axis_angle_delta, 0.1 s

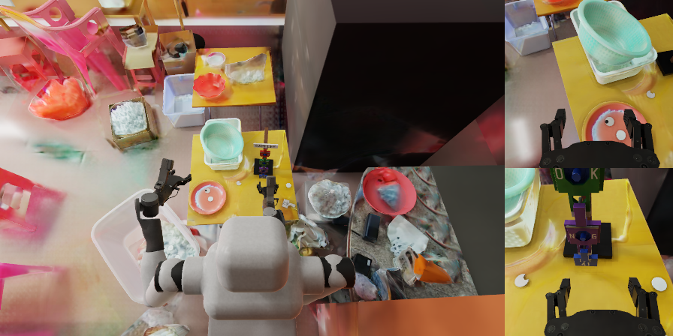R 488 -87 118, 86 -3 -51, -3 -100 1, 72. L 468 317 294, 78 -24 -58, -30 -96 0, 72. Camera -83 4 1414, 46 -1 -89, -2 -100 0

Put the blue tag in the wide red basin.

right position: -0.4 1.0 -1.4; rotation: 0.22 -0.17 -0.96 1.6; gripper: 7.1
